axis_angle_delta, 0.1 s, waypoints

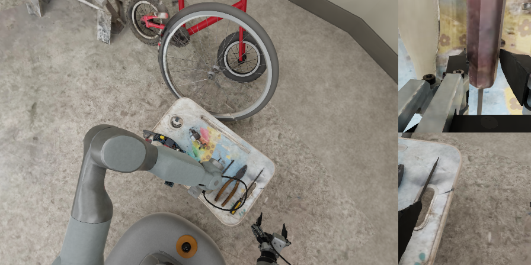R 415 -213 141, 80 11 -59, 13 -99 0, 92. L 421 97 20, 7 0 -100, 11 99 0, 28. Camera 361 103 1080, 19 13 -97, 55 -83 0

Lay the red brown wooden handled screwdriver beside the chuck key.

right gripper: 9.2
left position: 0.1 -0.2 -0.6; rotation: 0.23 -0.85 0.48 0.3; gripper: 0.0
